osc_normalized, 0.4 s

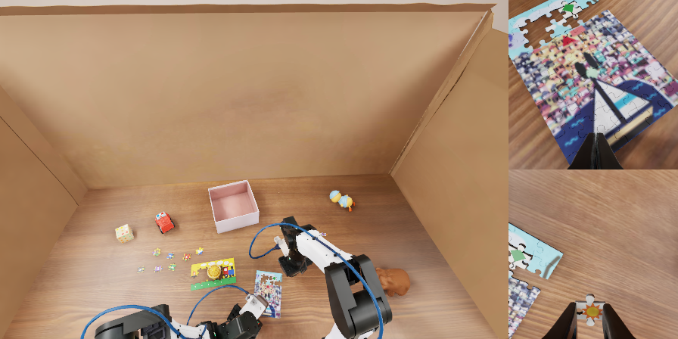R 263 -178 49, -5 2 -100, 37 -93 -4, 18. L 151 -41 16, 51 -51 -69, -71 -70 -1, 2. Camera -47 -32 909, 70 -3 -72, -6 -100 -1

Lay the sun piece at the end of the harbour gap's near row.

[-0.067, 0.136, -0.027, -0.019, 0.049, -0.577, 0.64, 0.004, 0.000, 0.000, 0.000, 0.000, 0.000, 0.95]
